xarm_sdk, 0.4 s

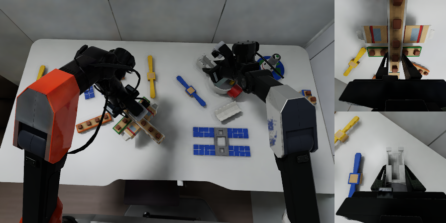R 598 -109 35, 53 55 -65, 72 -69 0, 39. L 372 164 76, -16 -21 -96, -80 60 1, 31. Camera 178 23 690, 32 2 -95, 8 -100 0
right.set_servo_cartesian([598.2, -108.5, 34.6, 179.9, -49.6, 46.1])
right.set_gripper_position(346)
left.set_servo_cartesian([372.1, 164.4, 76.2, 179.5, -15.2, -126.5])
left.set_gripper_position(279)

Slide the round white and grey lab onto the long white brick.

right.set_servo_cartesian([597.4, -111.3, 60.6, 180.0, -49.4, 45.7])
right.set_gripper_position(0)
left.set_servo_cartesian([372.1, 164.2, 76.3, 179.5, -15.2, -126.5])
left.set_gripper_position(0)
